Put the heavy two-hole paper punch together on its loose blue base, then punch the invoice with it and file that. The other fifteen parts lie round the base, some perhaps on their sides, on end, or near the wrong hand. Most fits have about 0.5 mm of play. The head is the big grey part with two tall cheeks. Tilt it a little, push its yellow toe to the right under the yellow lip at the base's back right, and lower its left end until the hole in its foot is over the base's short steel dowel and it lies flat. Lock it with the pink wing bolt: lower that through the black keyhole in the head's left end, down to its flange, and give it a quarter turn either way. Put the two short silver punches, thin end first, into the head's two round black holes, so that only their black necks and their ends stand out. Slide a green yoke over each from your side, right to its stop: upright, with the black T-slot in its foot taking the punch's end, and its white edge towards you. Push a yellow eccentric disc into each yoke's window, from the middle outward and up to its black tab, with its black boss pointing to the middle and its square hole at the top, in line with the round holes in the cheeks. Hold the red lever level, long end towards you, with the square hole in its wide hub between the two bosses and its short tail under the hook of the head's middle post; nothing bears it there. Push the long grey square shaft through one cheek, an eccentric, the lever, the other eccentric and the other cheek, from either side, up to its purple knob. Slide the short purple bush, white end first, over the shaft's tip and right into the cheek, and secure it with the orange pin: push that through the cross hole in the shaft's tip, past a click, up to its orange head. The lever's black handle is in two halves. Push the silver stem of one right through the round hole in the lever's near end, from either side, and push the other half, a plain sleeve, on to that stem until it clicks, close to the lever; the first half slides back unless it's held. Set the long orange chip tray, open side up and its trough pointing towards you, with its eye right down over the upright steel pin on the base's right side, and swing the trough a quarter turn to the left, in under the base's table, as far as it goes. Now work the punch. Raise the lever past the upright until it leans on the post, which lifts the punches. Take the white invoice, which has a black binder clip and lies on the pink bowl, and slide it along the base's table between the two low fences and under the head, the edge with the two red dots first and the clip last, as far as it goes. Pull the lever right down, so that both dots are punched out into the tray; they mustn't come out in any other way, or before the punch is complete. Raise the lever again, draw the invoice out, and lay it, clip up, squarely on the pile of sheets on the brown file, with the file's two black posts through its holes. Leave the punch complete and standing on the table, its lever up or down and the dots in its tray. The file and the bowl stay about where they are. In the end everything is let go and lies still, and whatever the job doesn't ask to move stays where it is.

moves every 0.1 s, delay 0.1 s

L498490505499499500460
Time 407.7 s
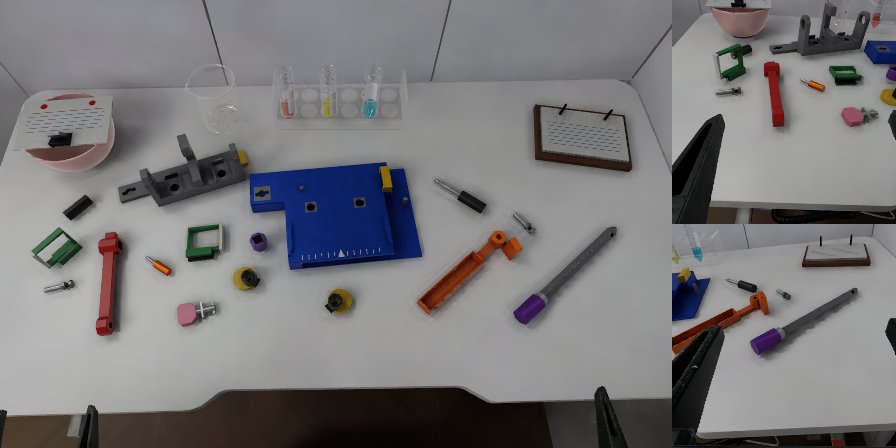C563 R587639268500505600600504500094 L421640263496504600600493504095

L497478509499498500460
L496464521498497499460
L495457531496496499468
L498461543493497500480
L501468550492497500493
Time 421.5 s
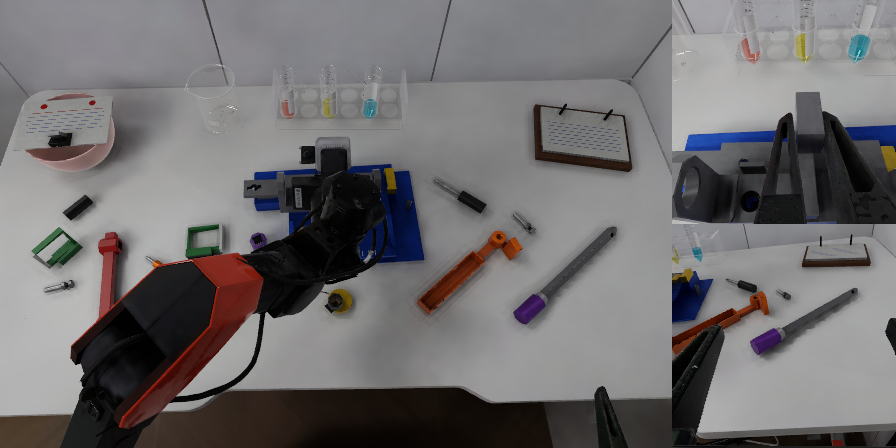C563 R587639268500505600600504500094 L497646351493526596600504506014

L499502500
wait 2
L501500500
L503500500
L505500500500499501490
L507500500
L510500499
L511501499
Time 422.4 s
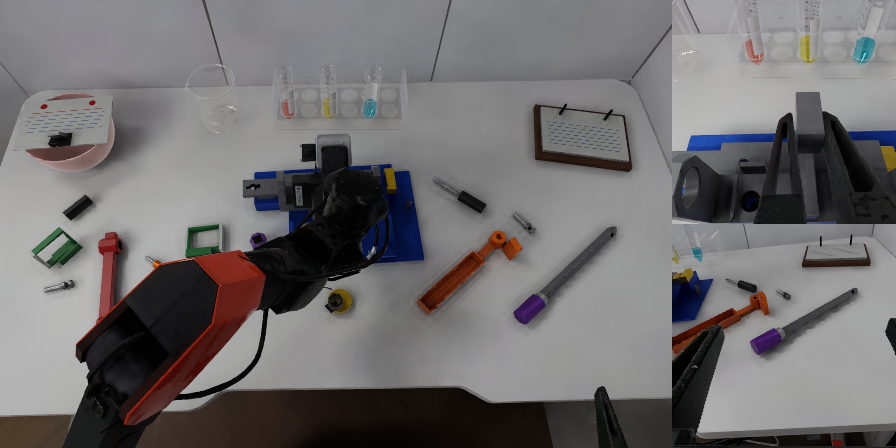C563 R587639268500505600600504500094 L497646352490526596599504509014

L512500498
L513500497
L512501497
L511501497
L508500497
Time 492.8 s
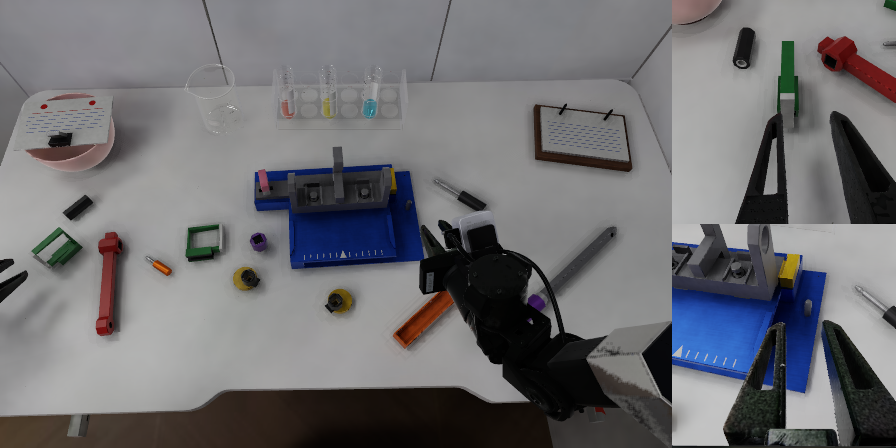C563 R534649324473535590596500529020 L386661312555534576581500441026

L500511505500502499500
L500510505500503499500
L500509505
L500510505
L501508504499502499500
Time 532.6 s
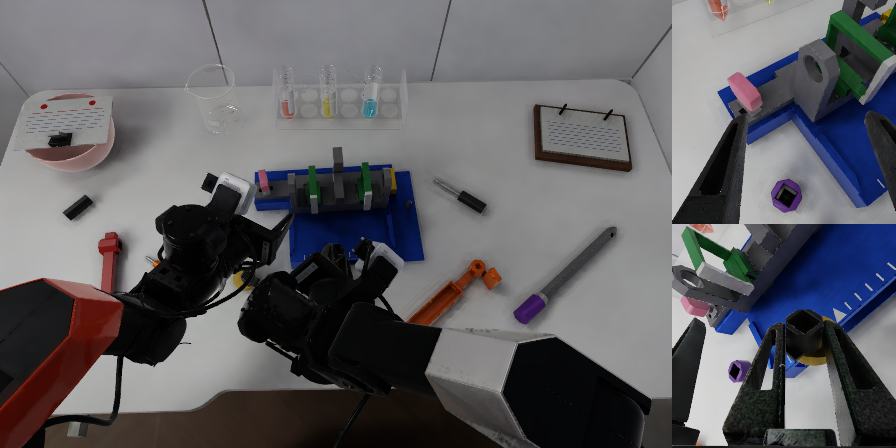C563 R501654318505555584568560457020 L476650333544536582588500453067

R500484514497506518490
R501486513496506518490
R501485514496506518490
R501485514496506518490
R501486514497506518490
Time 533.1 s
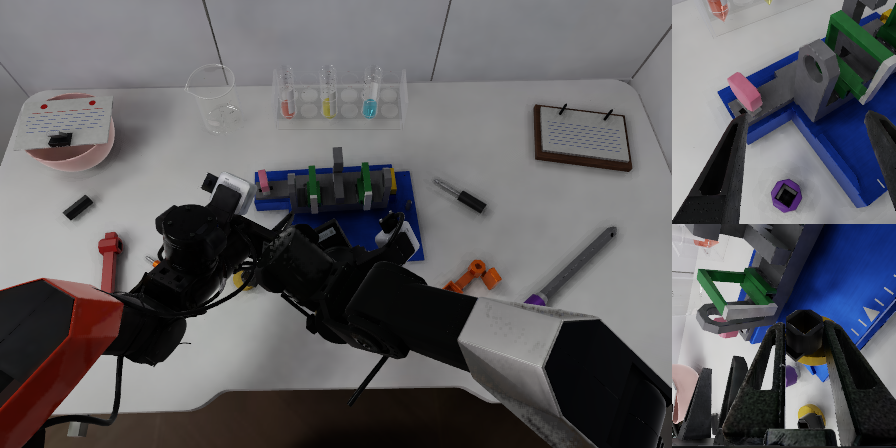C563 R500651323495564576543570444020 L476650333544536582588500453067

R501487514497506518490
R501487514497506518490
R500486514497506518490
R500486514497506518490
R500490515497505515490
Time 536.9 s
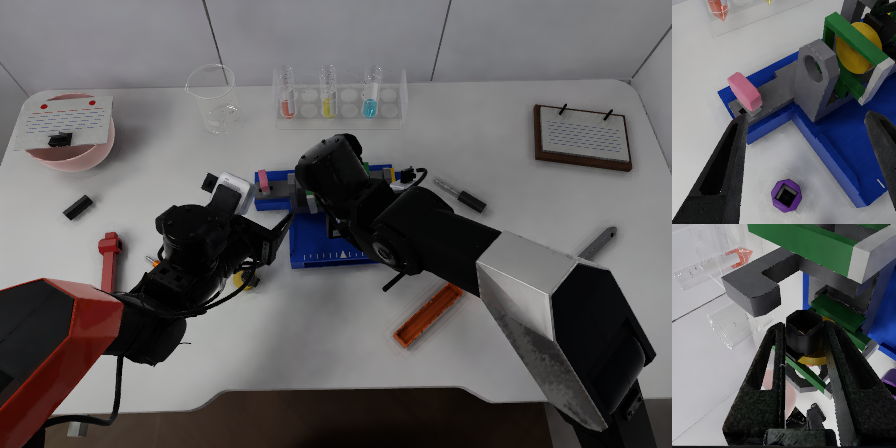C563 R498650343477566571504574432020 L476650333544536582588500453067

R494503499
R495502499
R496501499
R498500499
R498501500
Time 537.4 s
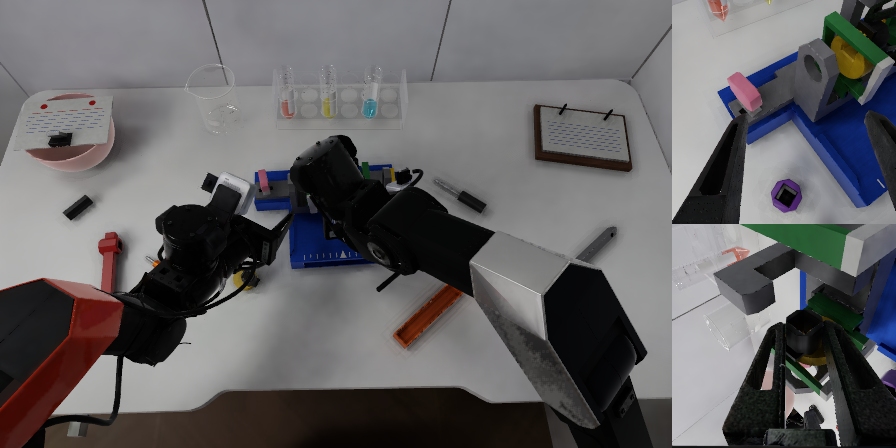C563 R497650342477567571504573432020 L476650333544536582588500453067

R498501500
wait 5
R500500500
R500499500
R499499500
hold
hold
hold
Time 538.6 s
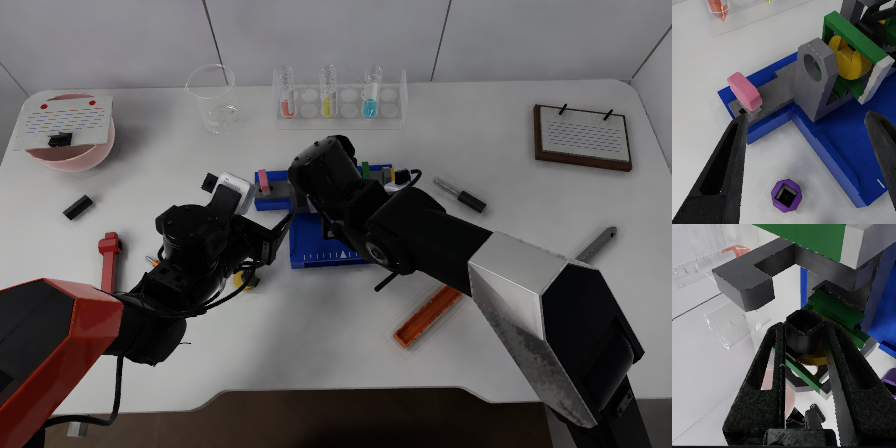C563 R496650342476567571504573432020 L476650333544536582588500453067

hold
hold
R500499499500500500514
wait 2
R500500500500500500491
hold
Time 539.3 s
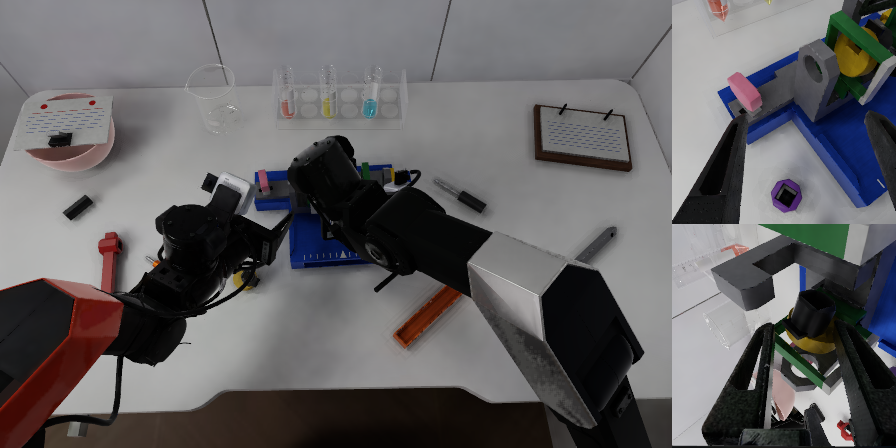C563 R496650342476567570504573432029 L476650333544536582588500453067

hold
R500500500500500500506
R500501500500500500506
hold
hold
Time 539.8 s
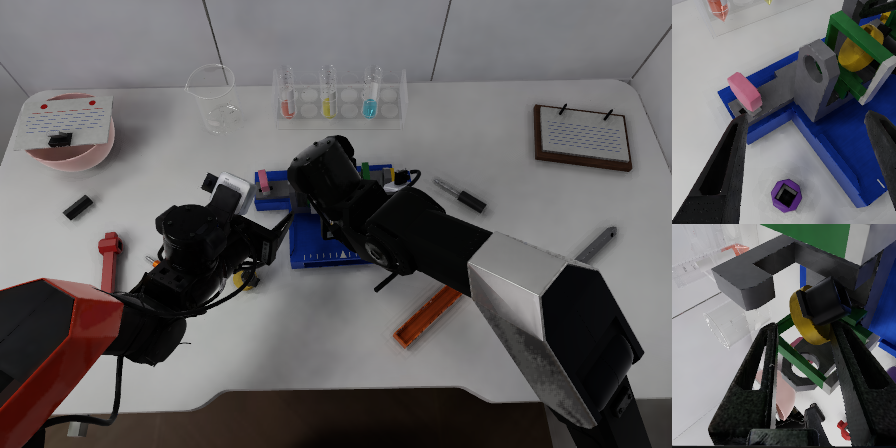C563 R496650342476567571504573432029 L476650333544536582588500453067

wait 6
R502500500500504504500
R503499500499508508500
R504499499499509509500
R504499500499509509500
R504500499499509509500
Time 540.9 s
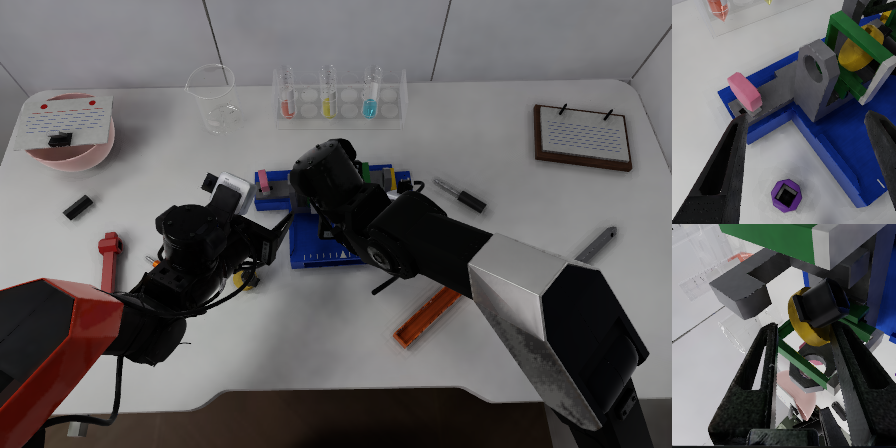C563 R496650342476565572486571431029 L476650333544536582588500453067

R504500499498509509500
R504500499498509509500
R504499500498508509500
R504500499498508508500
R504500499498508508500
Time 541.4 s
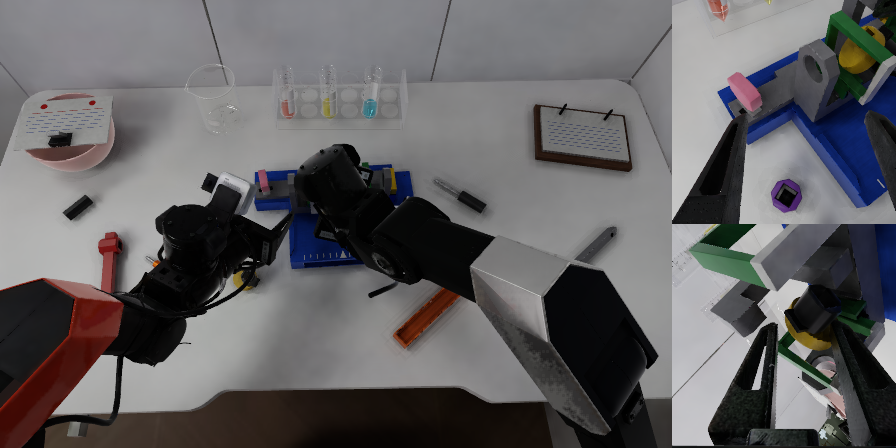C563 R498651342477565573464564432029 L476650333544536582588500453067

R504500499498507508500
R504500500497506508500
R504500500497506508500
R505500501497506507500
R505501501496505507505
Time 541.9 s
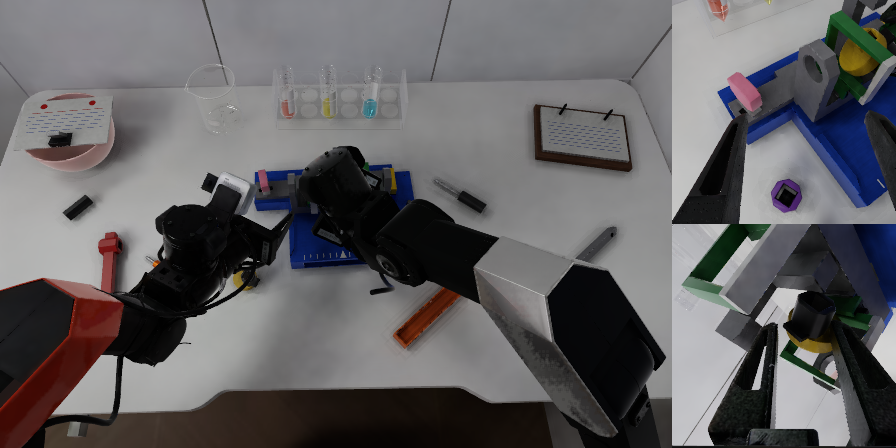C563 R499652341476565572448554433029 L476650333544536582588500453067

R504501501496504507505
R505501502496504506500
R504502502495503506500
R503502502495501505500
R503501503495501505500
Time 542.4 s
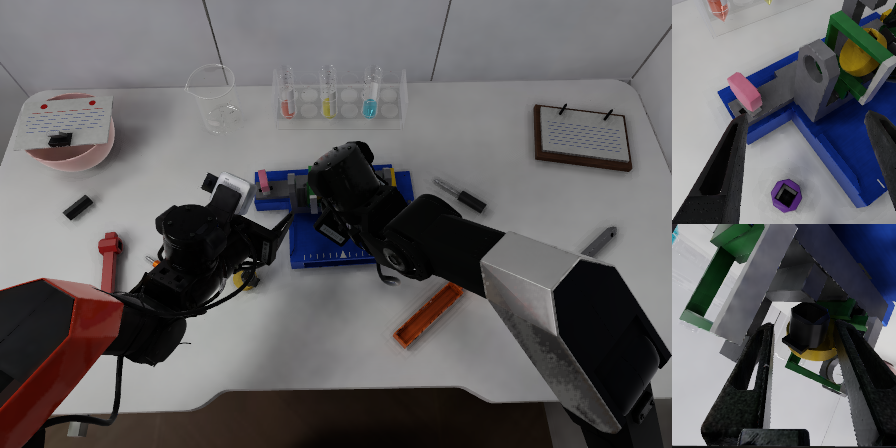C563 R500653341472569567440542432034 L476650333544536582588500453067

R503502503494500505500
R502502504494499505500
R503502504496500502500
R503502503
hold
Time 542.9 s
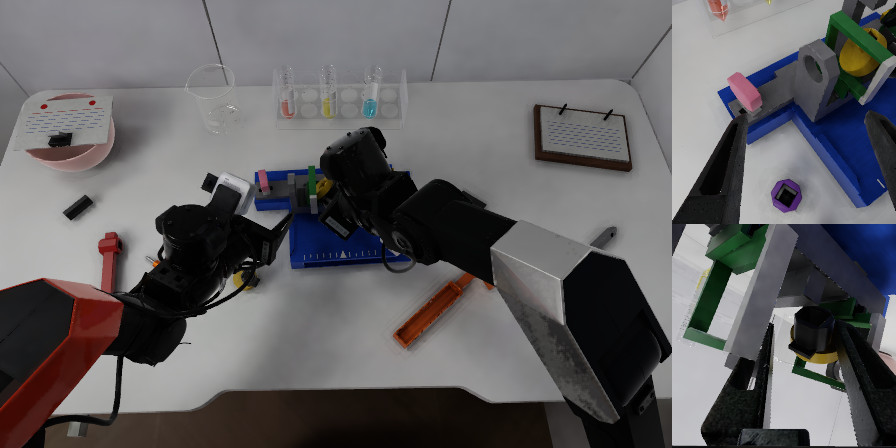C563 R500653342467572561438533428034 L476650333544536582588500453067

hold
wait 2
R500500500502501500500
R499498498505501501500
R499500496506501501496
R498499495505501500500
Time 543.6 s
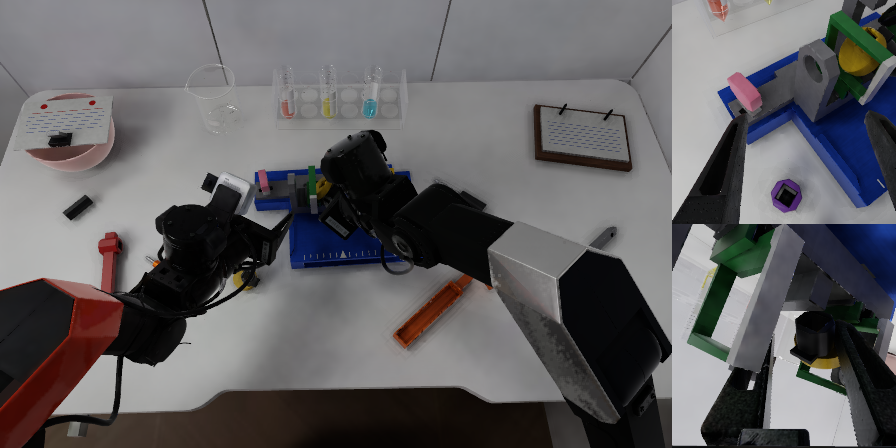C563 R500654343468569565437536431033 L476650333544536582588500453067

R498499496505501500494
R498499497505501501500
R499500496505501501500
R499500496505501501500
R499500496505501500495
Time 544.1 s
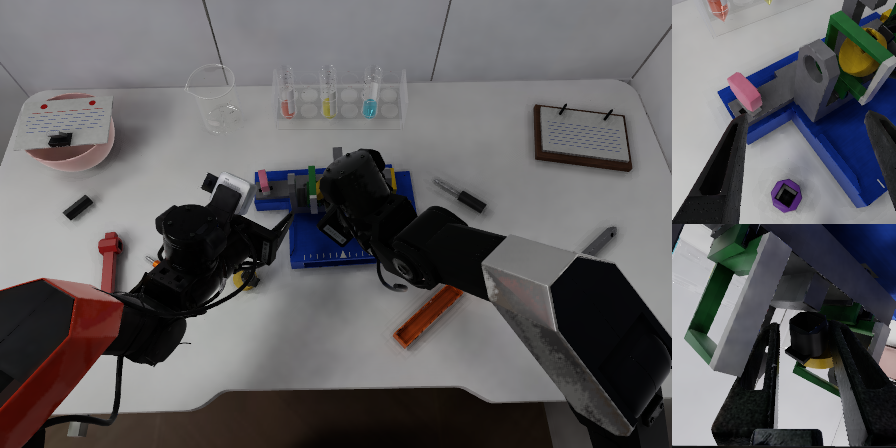C563 R500654342469562572434541436027 L476650333544536582588500453067

R499500496505501500495
R498499497503500500485
R499499497501500500487
R499498498501499500489
R499498498501499500489
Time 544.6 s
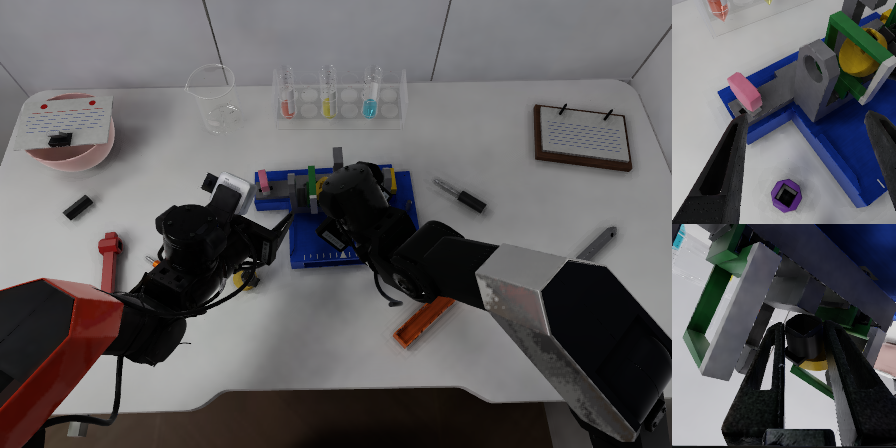C563 R500655341470559575433543439021 L476650333544536582588500453067

R499498498500500500489
R499498499
hold
hold
hold
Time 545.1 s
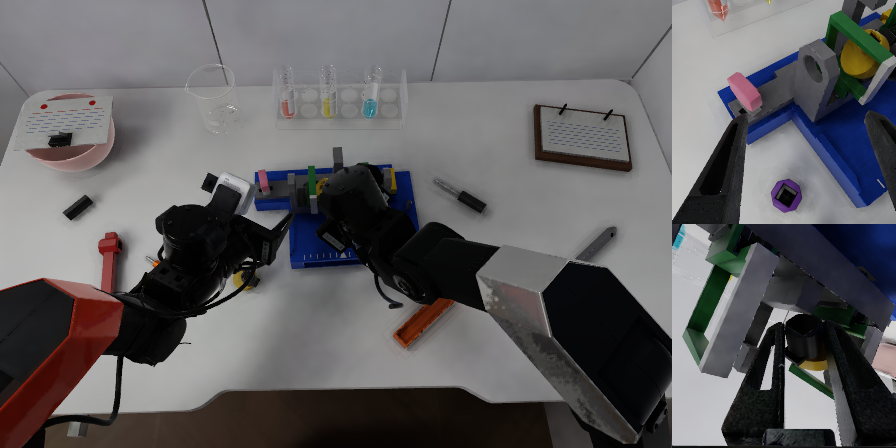C563 R500655341470559575433543439021 L476650333544536582588500453067

R499498500501498497490
R500497500501497494490
R501496501501495491490
R501495502501494488490
R502496503501494487490
R501497503502493488490
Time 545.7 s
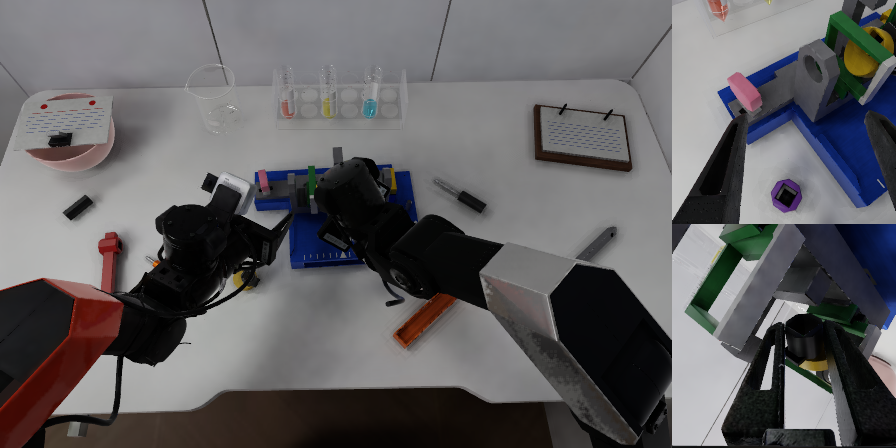C563 R500652341473562574448555435021 L476650333544536582588500453067

R500499502501493487490
R501500502501494487490
R499499503501493487490
R499500503501493487490
R499500503501493487490
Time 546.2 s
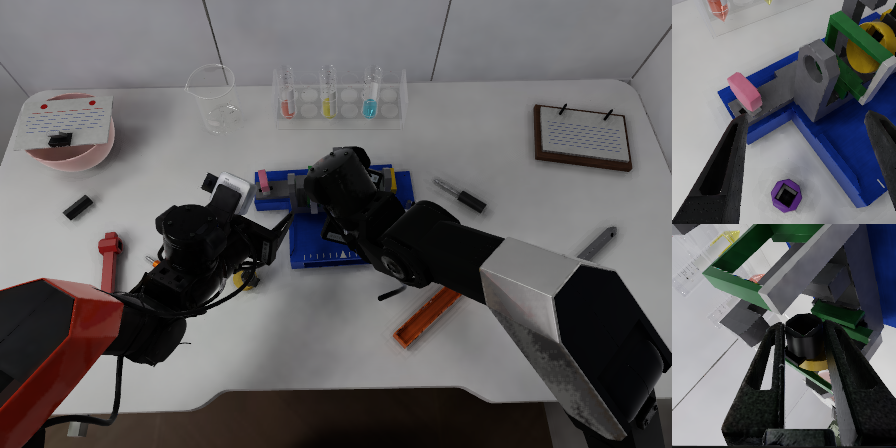C563 R500651342478565573470567432021 L476650333544536582588500453067

R499501503501493487490
R499500503501493487490
R499500503502494487490
R499500503501495489490
R498501502500496492490
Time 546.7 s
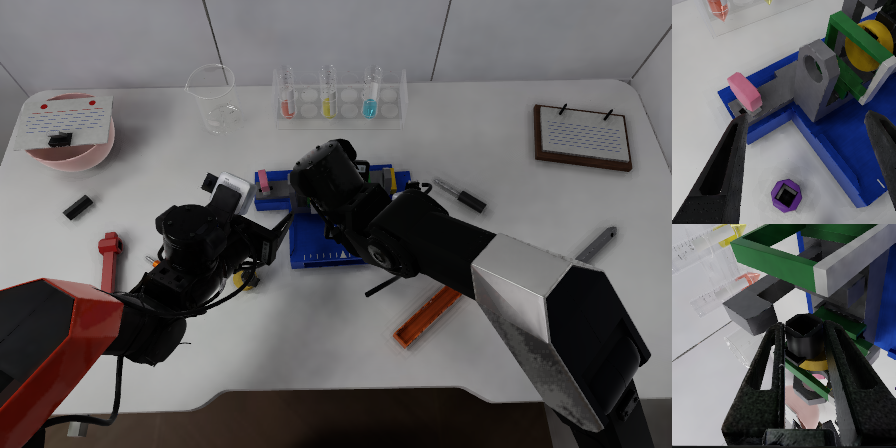C563 R500650342484567573494573432021 L476650333544536582588500453067

R499502502500498496490
R500502501
R501502501
R501502501
R501503501
R501502501
hold
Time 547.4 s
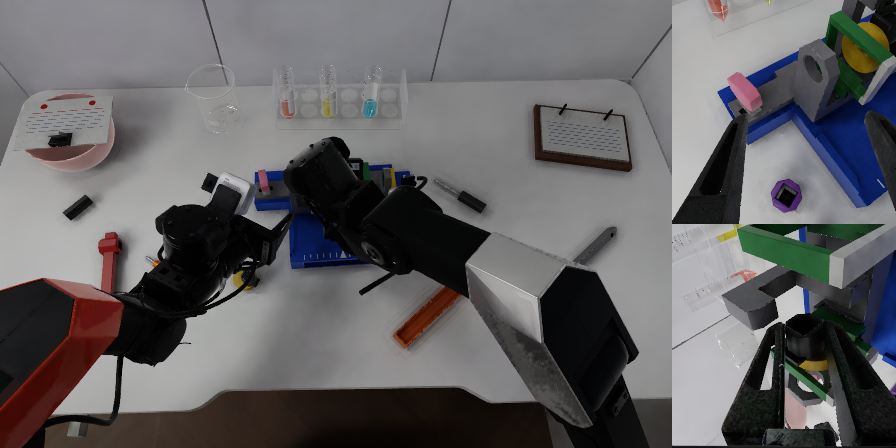C563 R499650343485567573498573432021 L476650333544536582588500453067

hold
hold
R500500500
R499500499
R499501500500501500490
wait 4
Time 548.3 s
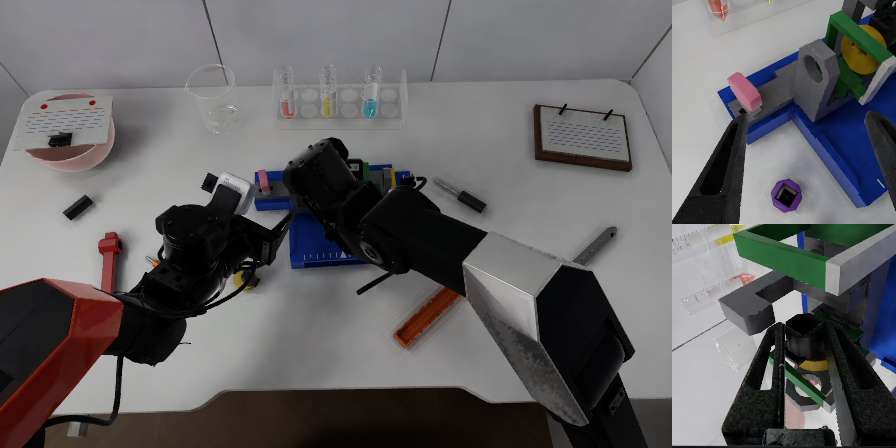C563 R500651343486567573498573432021 L476650333544536582588500453067

hold
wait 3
R499500500
R498500500
R496502500
R496503500
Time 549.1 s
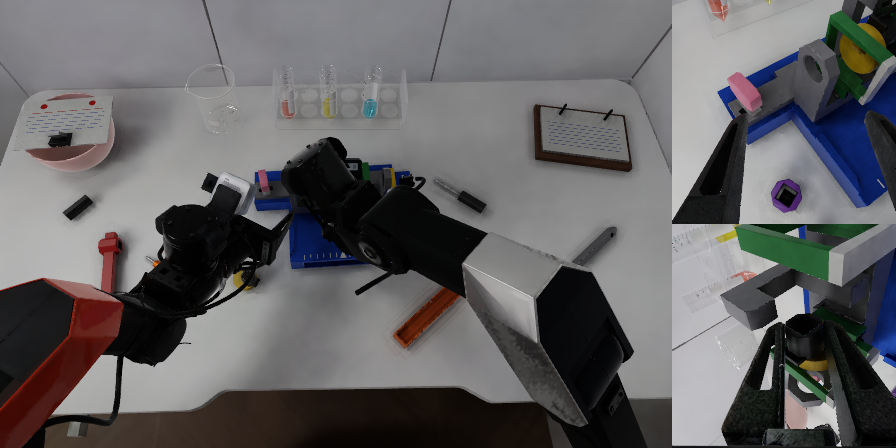C563 R499650343486567573497573432021 L476650333544536582588500453067

R495503500
R494502500
R495502500
R496502500
R498501500
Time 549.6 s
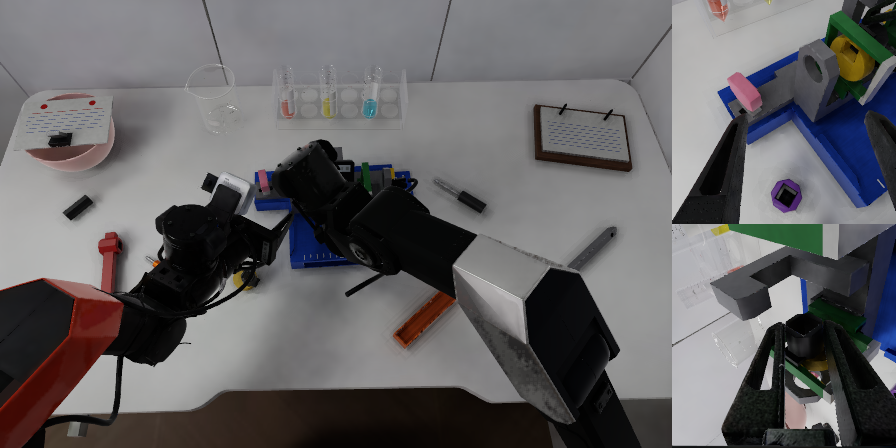C563 R496651343486567573497573432021 L476650333544536582588500453067

hold
hold
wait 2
R499501500
R499500500
hold
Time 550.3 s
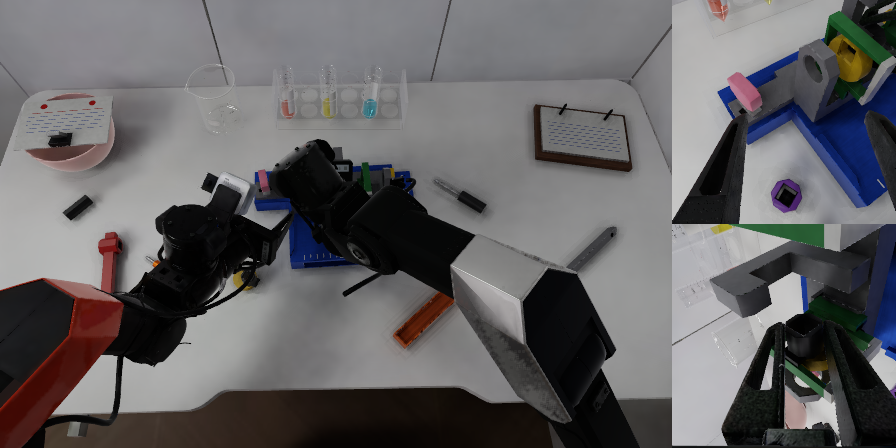C563 R496651343486567573497573432021 L476650333544536582588500453067

hold
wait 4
R500499500
R501499500
hold
R502499501
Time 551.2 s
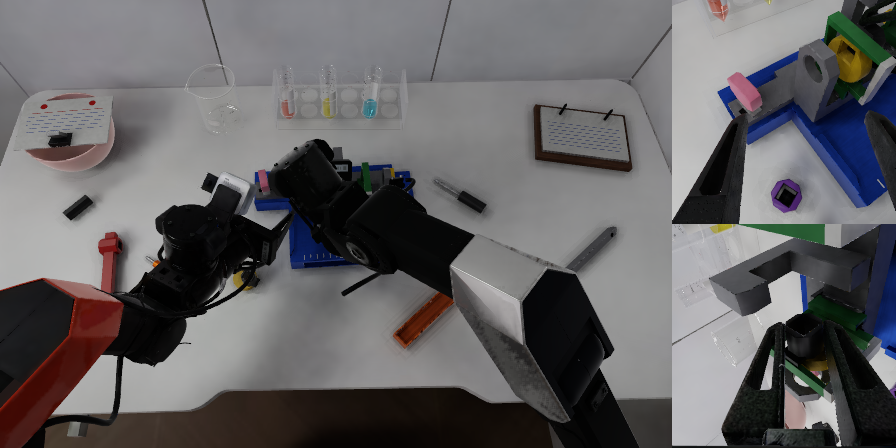C563 R496651343486567573498573432021 L476650333544536582588500453067

R502499501
hold
hold
hold
R501500500
R500499499
hold
R501499500
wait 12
R500501501
R500502501
R500502501
R500503501
R500503501
R500502501
R500502500
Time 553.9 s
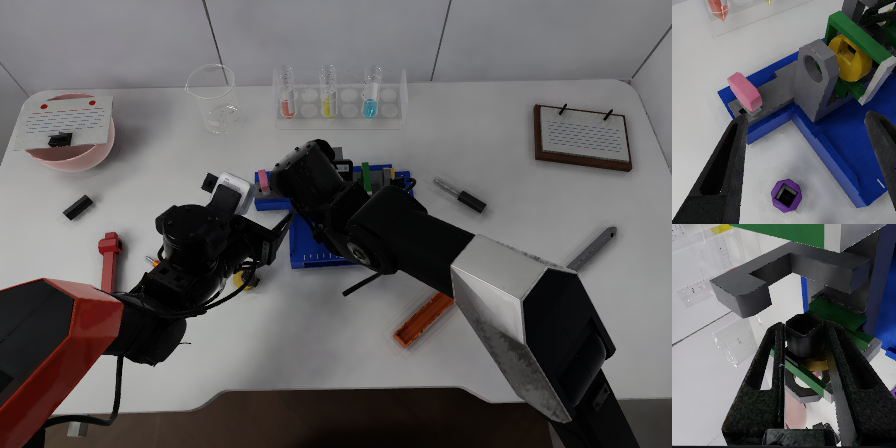C563 R496651343486567573497573432021 L476650333544536582588500453067

R500502500
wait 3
R500500500500500500514
R499499499
R499499499
R499499500501500500491
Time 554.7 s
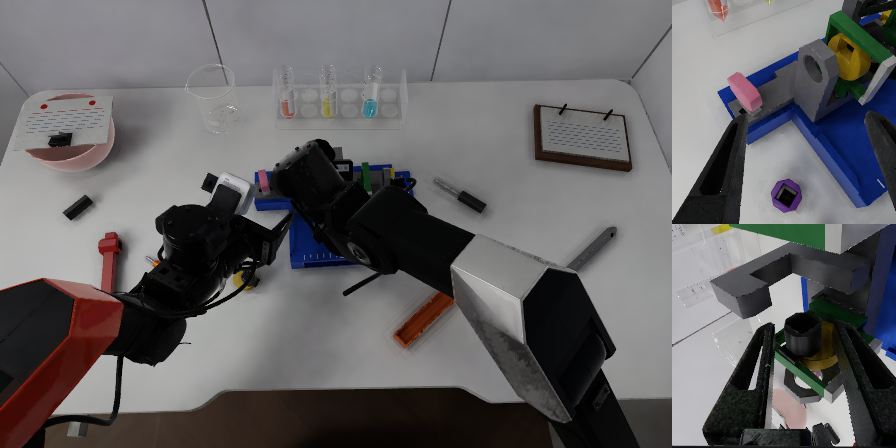C563 R496651343486567573497573432034 L476650333544536582588500453067

R500499500
hold
R500500499500500500505
R500499499500500500506
hold
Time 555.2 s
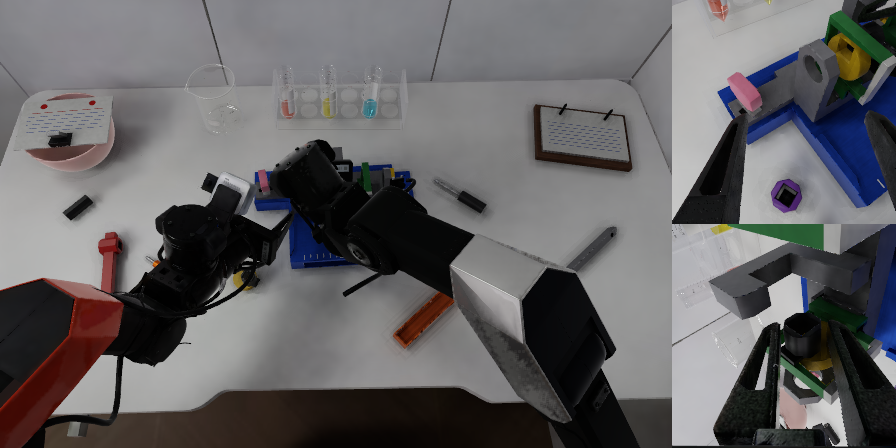C563 R496651343486567573497573432029 L476650333544536582588500453067

hold
hold
hold
hold
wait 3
R500497496 L499501496501497500470
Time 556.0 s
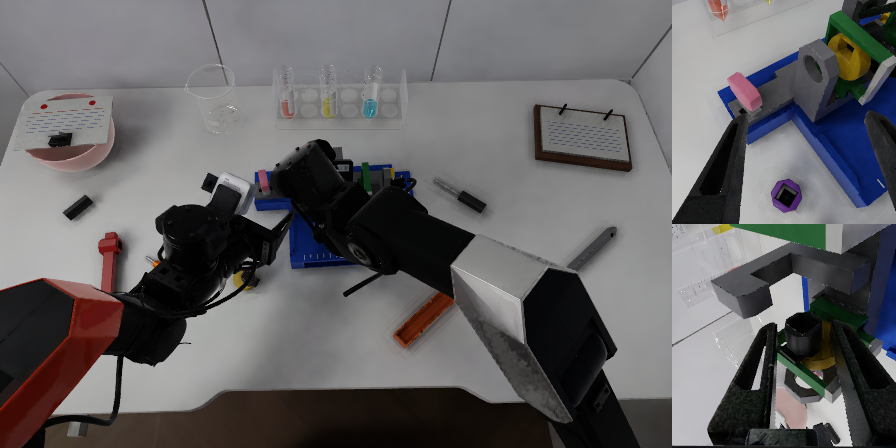C563 R496651343486567573497574432030 L476650333544536582588500453067

R501493493 L497501492502494499470
R501488487 L497503484502490499482
R501484483 L497503480503486499500
R500485484502497497500 L500505476503486500500
R499487488503495494500 L502507475503487500500
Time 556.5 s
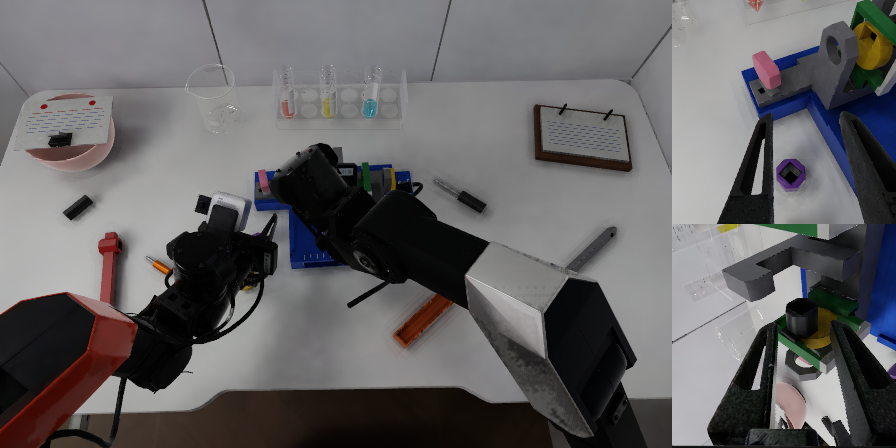C563 R498646338487566574499574433030 L472651328524531592597502475037

R498493491504492490500 L503509475503487500500
R498496493505491487500 L502512475503487500500
R498497493506490486500 L502516475502487500500
R498497494506490487500 L502519475502487500500
R500496494506490487500 L502521476502487501500
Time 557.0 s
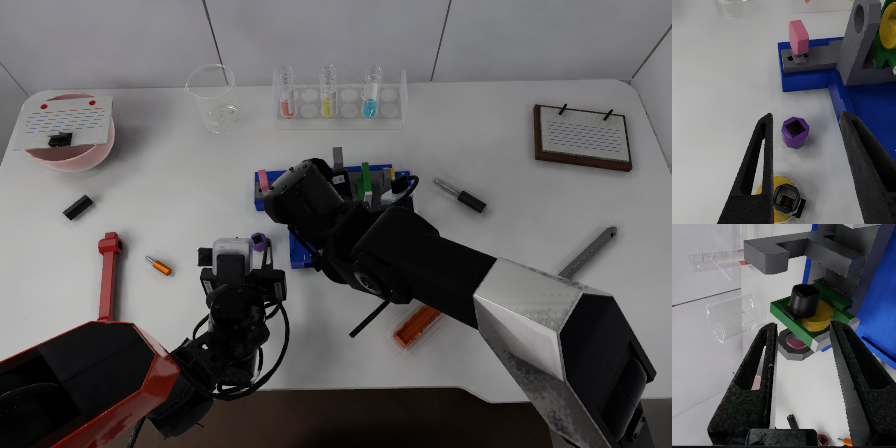C563 R498643335489561578526578443030 L470654318496523597600501504037

R501496494505490487500 L502523476502487502500
R502497493505490487500 L502524477502486502500
R502497494506490487500 L502525477502487501500
R504499494506491486500 L503521482502491502500
R506500494506491486500 L503517486501494502500
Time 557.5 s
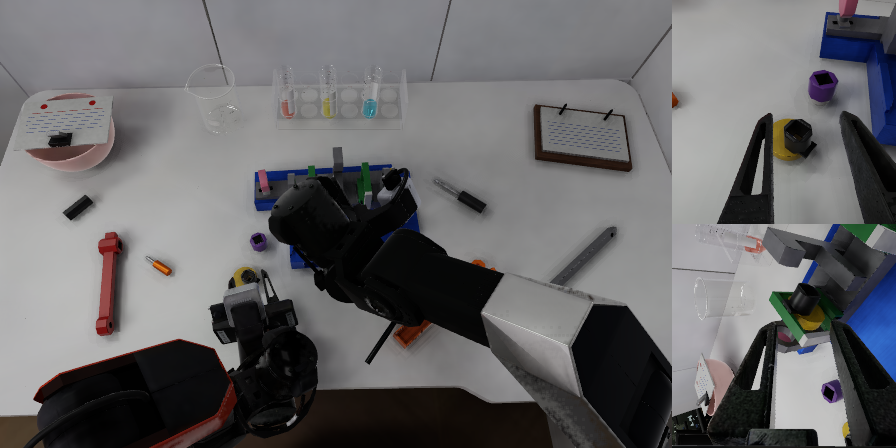C563 R499641332490555583553574458030 L469662308471517594596499529037

R508500494505490487500 L502510492500497501500
R510500494505491487500 L503504497
R512500495506491487500
R513502495506491487500
R515503494505491487500
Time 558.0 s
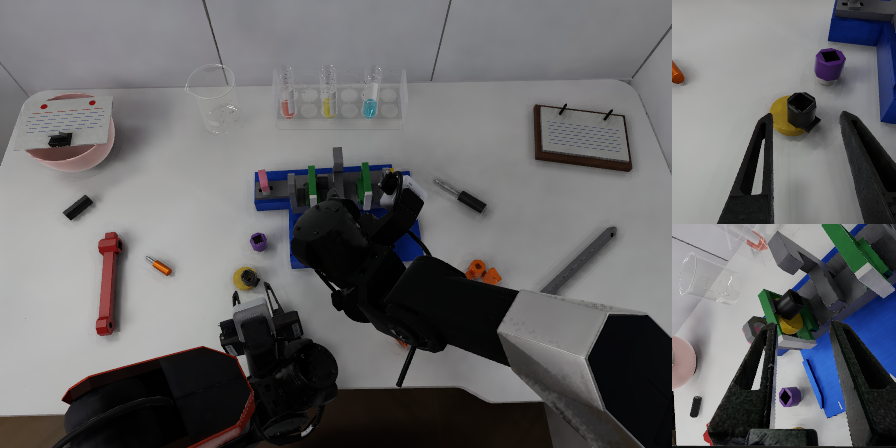C563 R504642330487548587576562477030 L469665306469517593595500532037

R517503495505490486500
R519503495505491486500
R521504495505491487500
R522505495506491487500
R524506495506491487500
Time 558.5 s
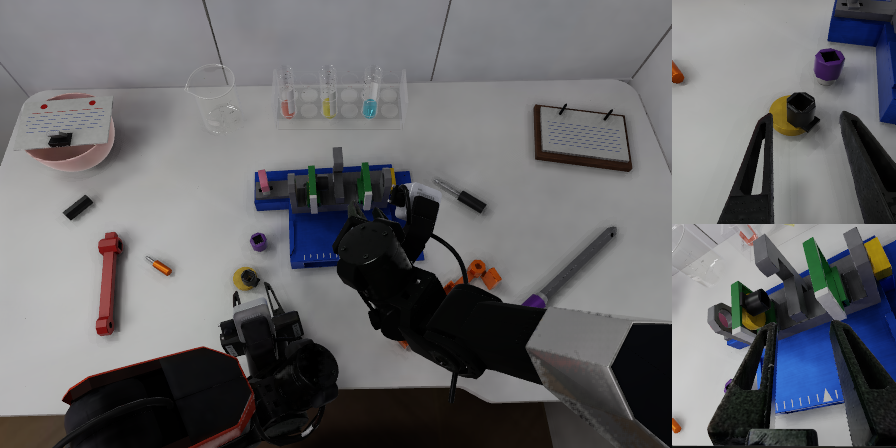C563 R512643328483541590591542498030 L469665306469517593595500532037

R525507495505491487500
R526507495505491487500
R527506495506491487500
R526507495505492487500
R519505497503496492500
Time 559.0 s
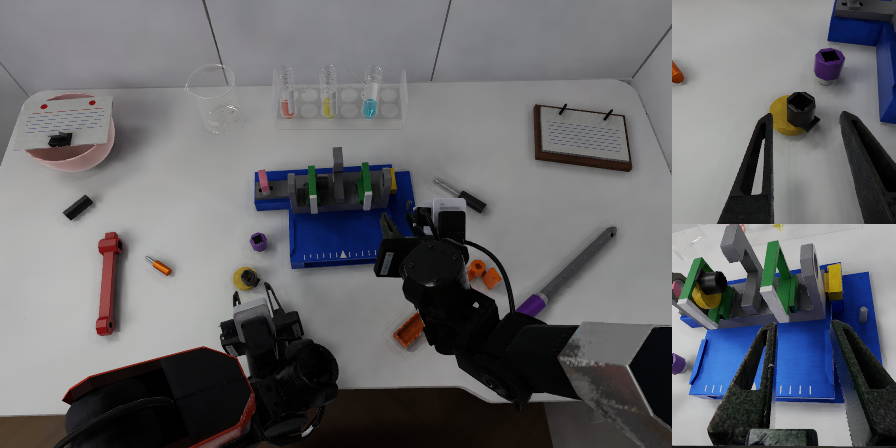C563 R524646325477536590597518518030 L469665306469517593595500532037

R515504498502497494500
R513503498503495493500
R514504498503496494500
R512503499502497495500
R509503499501498496500
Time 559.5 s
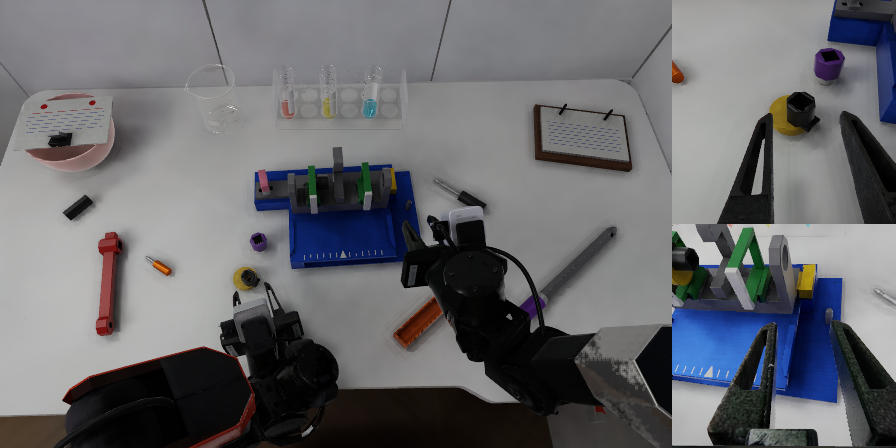C563 R530648324474534590597507525030 L469665306469517593595500532037

R508501499501498497500
R508502499502497497500
R509502499502498496500
R508503499501498496500
R504501500
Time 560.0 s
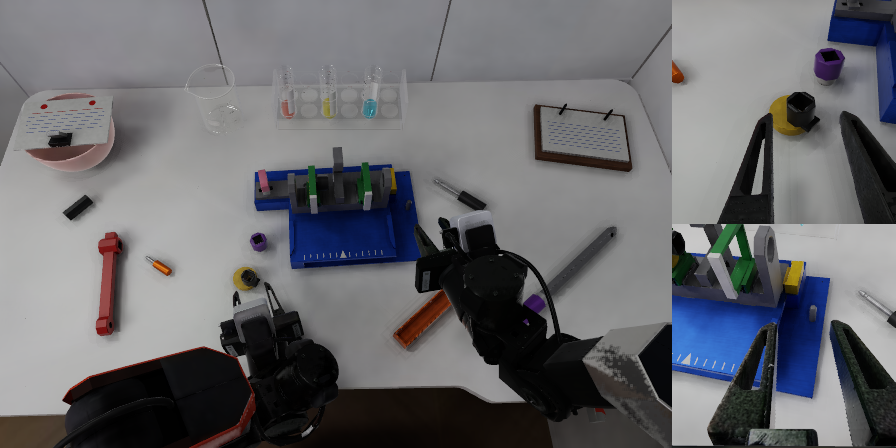C563 R533649324473534590596500529030 L469665306469517593595500532037

R502500501
hold
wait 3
L499503503
L497505506
L495510510
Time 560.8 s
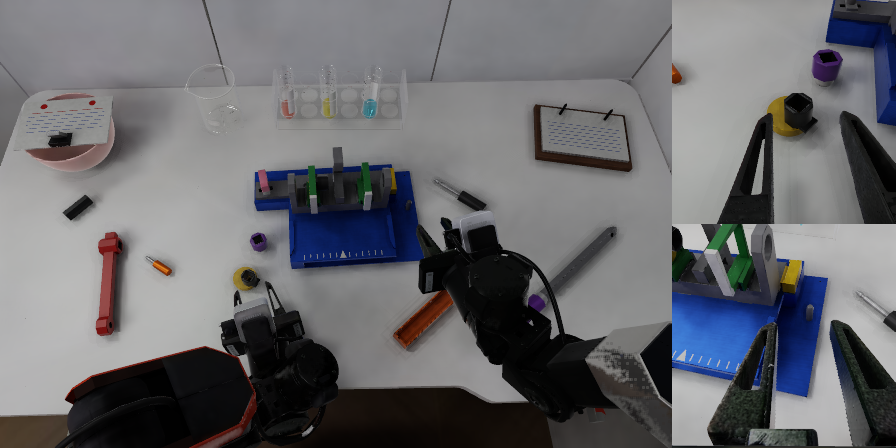C563 R534648324473533590596500529030 L470665307470517594595499531037

L493512512
L493512511
L493510507499499502500
L494508506
L495508506
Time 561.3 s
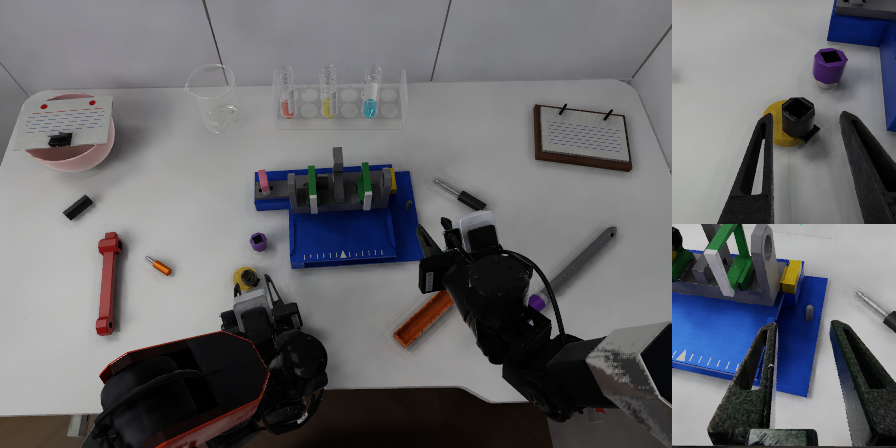C563 R534648324473533590596500529030 L468668310469517594595499531037

L495507507
L495507506
L496506505
L496506505
L497504504499500501473
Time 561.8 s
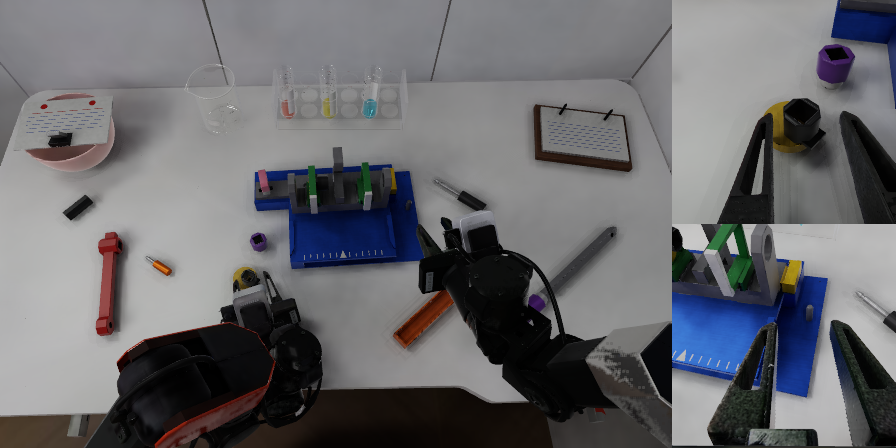C563 R534648324473533590596500529030 L468671313469517594595499531037

L497502502499499501473
L498501501499499501485
L498501501499500501490
L498501501500500501490
L498500501500500500490
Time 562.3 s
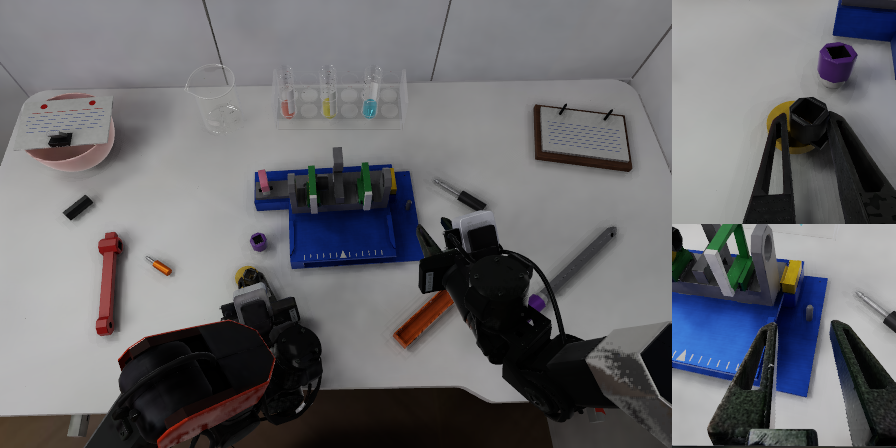C563 R534648324472533590596500529030 L467671313469517594595500531021

L498501501
hold
hold
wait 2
L501493500
L501486499
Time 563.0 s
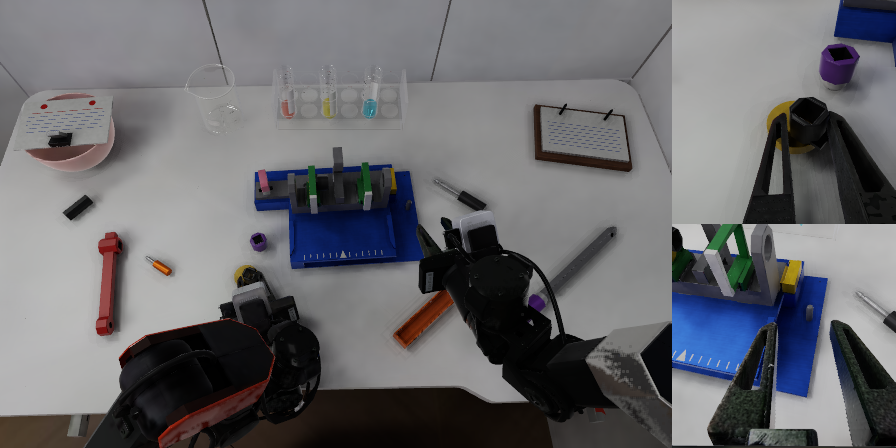C563 R534648324472533590596500529030 L467671313469518593595501531021

L509480500501501493490
L517474500502501486490
L525472501502502482490
L530472500502503480490
L531473500501502479490
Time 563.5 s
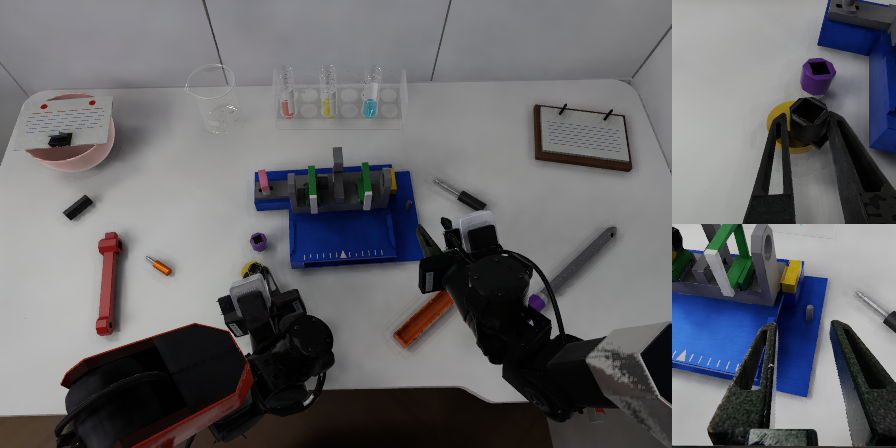C563 R534648324472533590596500529030 L473665314473524593594484531021

L531475499500502479490
L530475500500502479490
L528476500499501479490
L526478502498500479490
L526478503498500480490
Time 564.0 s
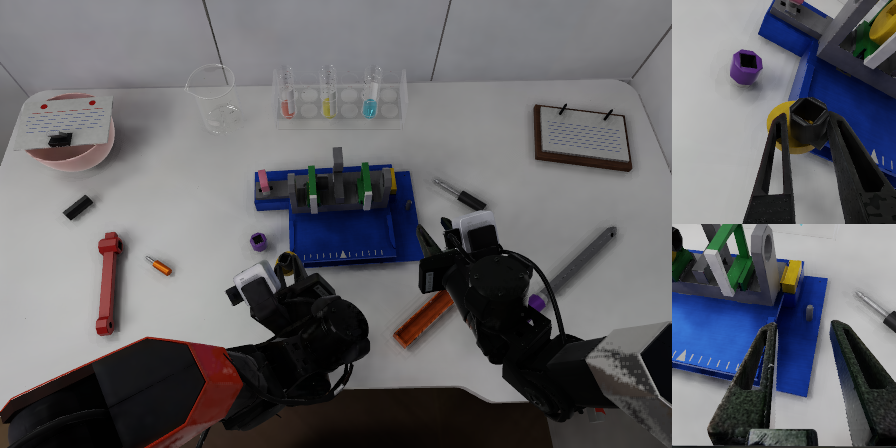C563 R534648324472533590596500529030 L485658315483534592583454532021

L524480504498499480490
L522482505497499481490
L521484507496498481490
L519486509496497481490
L517487510496497482490
